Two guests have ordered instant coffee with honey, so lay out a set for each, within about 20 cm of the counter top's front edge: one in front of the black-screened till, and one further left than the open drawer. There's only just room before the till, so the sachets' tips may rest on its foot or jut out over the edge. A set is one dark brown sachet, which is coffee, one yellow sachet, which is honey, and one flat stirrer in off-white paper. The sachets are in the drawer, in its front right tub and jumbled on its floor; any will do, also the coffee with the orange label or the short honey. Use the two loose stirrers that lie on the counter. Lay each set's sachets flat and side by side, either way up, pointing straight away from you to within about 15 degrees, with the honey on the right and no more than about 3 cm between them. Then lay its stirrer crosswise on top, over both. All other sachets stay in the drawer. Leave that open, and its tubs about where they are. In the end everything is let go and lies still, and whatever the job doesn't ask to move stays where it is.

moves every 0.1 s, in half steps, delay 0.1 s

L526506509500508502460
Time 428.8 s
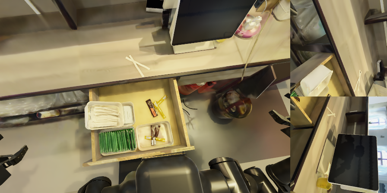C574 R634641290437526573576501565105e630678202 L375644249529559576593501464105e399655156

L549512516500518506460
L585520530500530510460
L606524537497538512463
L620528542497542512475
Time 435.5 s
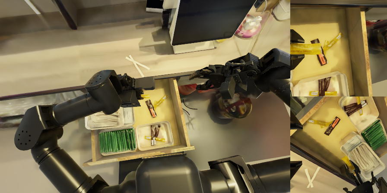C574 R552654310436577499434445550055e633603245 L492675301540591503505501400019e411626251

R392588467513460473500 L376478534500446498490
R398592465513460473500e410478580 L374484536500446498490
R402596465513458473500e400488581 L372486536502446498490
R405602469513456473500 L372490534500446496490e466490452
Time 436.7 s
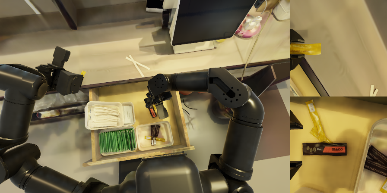C574 R511716301497600502409498459055e572607284 L410670324513590542594502466019e395625231

R494514496 L374506540500446496490
R498502500e520526507 L382524540500450496490e524484533
Re524530509 L390536543502452496490e532484542
R496502496 L422546532500464500490
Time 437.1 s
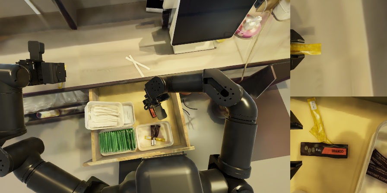C574 R510719301499600504410501456055e571611285 L385673333499589546600500502019e399624237

L461548524498478500490
L491532514498492498490
Re512516505 L496512504
Re512516505
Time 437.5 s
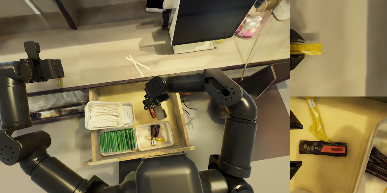C574 R509720301498600504410500456055e572612285 L377680337493589545599500515019e403625242

hold
hold
hold
hold
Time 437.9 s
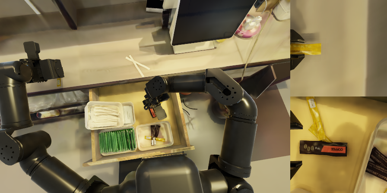C574 R509720301498600503410500456055e573614286 L377680337493589545599500516019e403625242

hold
hold
hold
R496522502510502504492 L500520510
R494544504520504509492 L497542522
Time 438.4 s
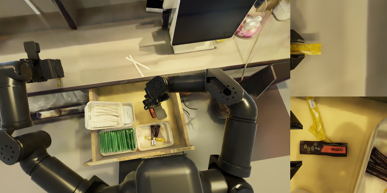C574 R509720302497600506410500457053e574615286 L377680338493589545599500515019e403625243

R494566492523504511494 L497552512
R492578494525506511500e520564509 L496544502
R494570490514504507500e510564506 L498528498
R494556490502502504500 L500520498
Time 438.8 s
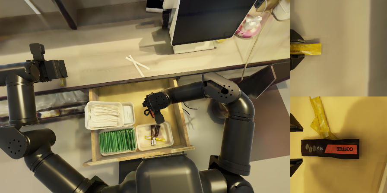C574 R507732304490596525408501460047e576622287 L377688340493589545599500515019e405628245

R494534502 L500510498
R498524504 L500504498
R498516502
R500514502e506522500
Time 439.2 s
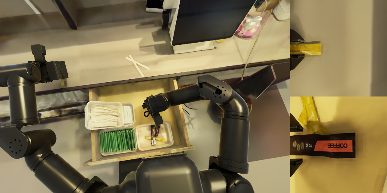C574 R506738304489596525408500461047e575628287 L376690340493589545599500516019e405629245

R500508502e508520500
R500504498
hold
hold
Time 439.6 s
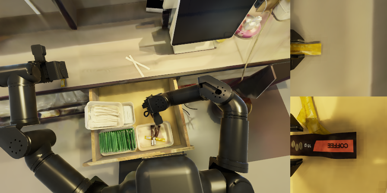C574 R506740305489596525408500461047e576630288 L376690340493589545599500515019e405629245

hold
R500502498500500500477 L500500500500500500527
R500502498500500500477 L500500500500500500527
R502498496500500500484 L500500500500500500520
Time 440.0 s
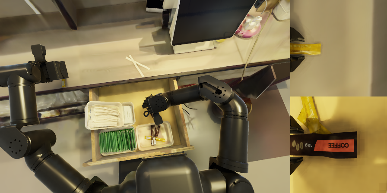C574 R506739305489596526408500461037e576630288 L377690340493589545599500515032e405629245

R502498496500500500491 L500500500500500500506
R502500498498500500491
R502500500500500500491
hold
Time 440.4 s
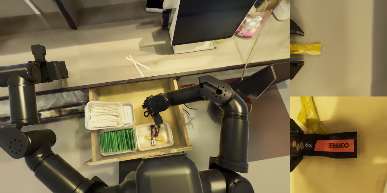C574 R506739304489596525408500461034e577630287 L377690340493589545599500515044e404629245

hold
R502472498 L504474494500502500500
R502446496 L507446486500504500500
R498402500 L542428470502526502500
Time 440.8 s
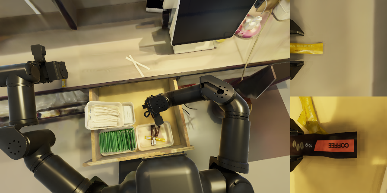C574 R507736304490596525408500461034e578628287 L377687338494590544599500515044e403628243

R500376502 L578432452502546502500
R500358510504504502490 L607456441500560502500
R501356512506506502490 L617476438500566504500
R509358522508506504490 L619490432500566506500
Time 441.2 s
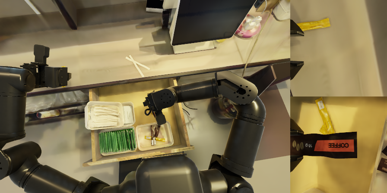C574 R508713303491596525407501463033e585615285 L394676328509589544598499481044e395624231

R519364531508506504490 L621494434500566506500e477480445
R541382554508508504490 L623496434500568506500e484480455
R559398571506508504490 L620500430500566506500
R578422590506512502490 L620502430500566504500
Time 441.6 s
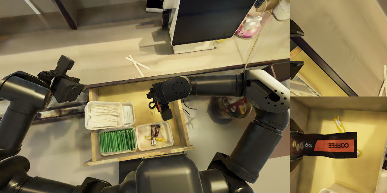C574 R515689310490596528406500467033e594604279 L419675314527590536578501438044e390621221

R583438596508512502490 L619502432500566504500
R589456598506512502490 L619504432500566504500
R591464601504510502490 L619504432500566504500
R593470603504510500490 L617506432500568504500
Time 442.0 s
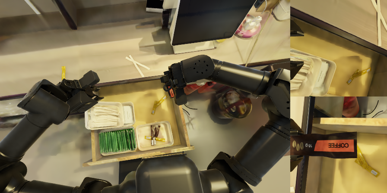C574 R532678328491595531404500473033e603602274 L444675300539590519540502409044e390621218

R595474603506512500490 L619506432500568504500
R593480603506512502490e500518508 L617512432498568504500
R595488603504510502490 L617514432500570504500
R583504598502510502490 L613522431500570504500
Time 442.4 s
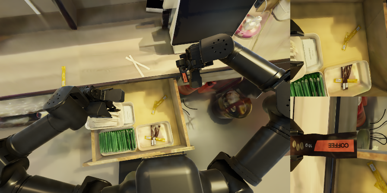C574 R551674348492593535402500478033e604604275 L470676286541591499491503400044e393619225

R573518596504510500490 L614524429498570504500
R545534570502508500490 L609532431498570502500
R522544545 L605538433498572502500
R505530520 L595552437498572504500
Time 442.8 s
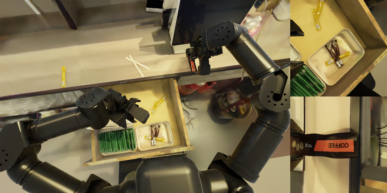C574 R563678365494593537401500483033e598608279 L493681272533592479442502418044e403618241

R504512504 L589562442500570504500
L566590451500568502500
L548610458500566502500
L528626467498558504500
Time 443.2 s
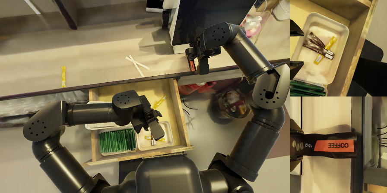C574 R564681366494593536401500484033e595610281 L510695260517593467409502458044e420623257

L519628473498554504500
L509602482498540504500
L505574486498528502500e537556512
L500536496500514502500e514534503
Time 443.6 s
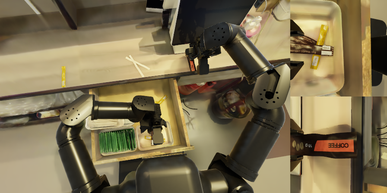C574 R564681366494593536401500484033e595610281 L514717255503593462400500493044e433635264

L502512498
hold
hold
hold
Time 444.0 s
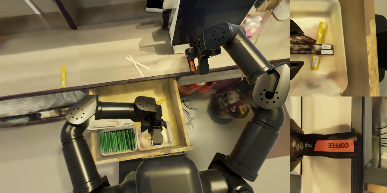C574 R564681366494593536401500484033e595611281 L515720255501592462400500496044e435639265

hold
R495520514 L498528492502500500495
R493540528 L497554484502500498495
R497548520 L491568470
R504544508 L493568470
R504532502 L495550474e502544492
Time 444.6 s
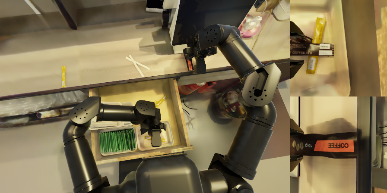C574 R562686370493593537401500484033e591613283 L514730252502593463400501496040e435644264

R502522500 L497534480e498538492
R500514498 L501520488
R500508498 L500512492
R500506498 L500506496
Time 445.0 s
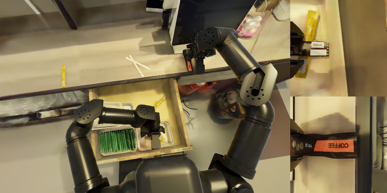C574 R563689371494593537401500484033e590615284 L514737248502593463400501496040e435649263

R502506498 L498504498
R502506498
R502506498
R502506498
R502504498
R502504498
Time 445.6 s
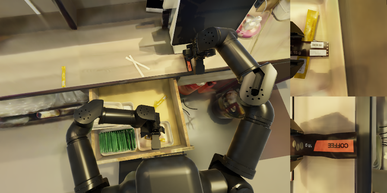C574 R563690371494593537401500484033e590615284 L514737248502593463400501496040e435650263

hold
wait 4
R500500500502500500514 L500500500500500500477
R500500500502500500508 L500500500500500500477
R498496500500500500505 L500500500500500500485
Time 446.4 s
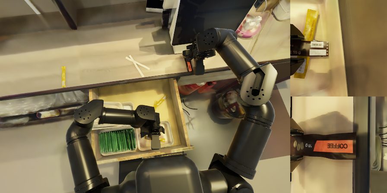C574 R563691370494593537401500484038e591615284 L514737248502593463400501496030e435650263

R498494502 L500500500500500500491
R498496504 L500500500500500500491
L500500500500500500491
R500472494 L500472502
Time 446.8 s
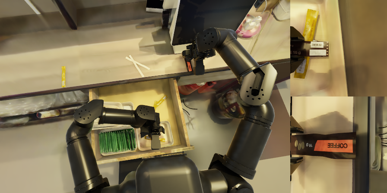C574 R563690370494593537401500484041e591615283 L514737248502593463400501496027e435649263

R499448484500504500500 L500446506
R474444449494518502500 L501404514500490500490
R450456413490530502500 L499378514500482500490
R433482393486534501500 L499364516502468498490
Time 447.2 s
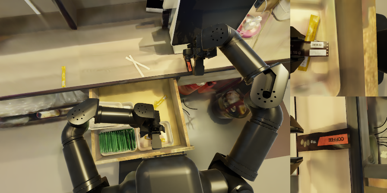C574 R561682363499594534400501495041e596611281 L513724249503592461400499491027e431643262

R428498384484536501500 L495362512502456498490
R428516382484536499500 L485364513502448498490e434446465
R430524384484538499500 L481368515502444496490e436448459
R435548391482540501500 L455390528502438496490
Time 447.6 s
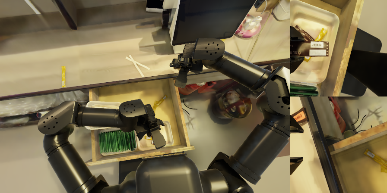C574 R547682341507597523403501526041e604609277 L511697252516592464410499457027e418631256

R439564399482542501500 L430410541504436498490
R454594418482540503500 L410432548502434498490
R467614436484538503500 L401444553502432496490
R484626455484536503500 L393456557502432498490
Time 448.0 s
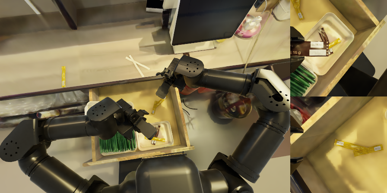C574 R536697324509599509416503555041e600612279 L495681261532592476441500419027e402625240

R488628461484532503500 L389462557502436498490
R495600474488524503500 L387472559502436498490
R497572482492516502500 L387476561502436498490
R496536492496508500500 L385480560502438498490
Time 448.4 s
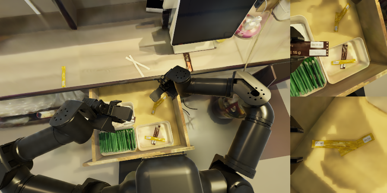C574 R534718318508600499429506570041e596622283 L471675273540591495485501401027e390625221

R496512496 L383482560502440498490
L383486560502440496490
L383488560502440496490
L381490560502440498490
